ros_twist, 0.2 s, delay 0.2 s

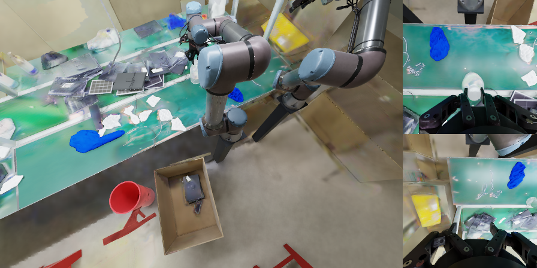R 374 -321 1193, 46 3 -89, -1 100 3, 88. L 489 280 983, 0 1 -100, -1 100 1, 36. Camera -263 629 1728, 34 -17 -93, -46 -89 0

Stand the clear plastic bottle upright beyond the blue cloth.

right_twist: {linear: {x: 0.000, y: 0.000, z: 0.000}, angular: {x: 0.00, y: 0.00, z: 0.00}}
right_gripper: {position: 0.088}
left_twist: {linear: {x: -0.027, y: -0.220, z: -0.013}, angular: {x: 0.00, y: 0.00, z: 0.00}}
left_gripper: {position: 0.000}
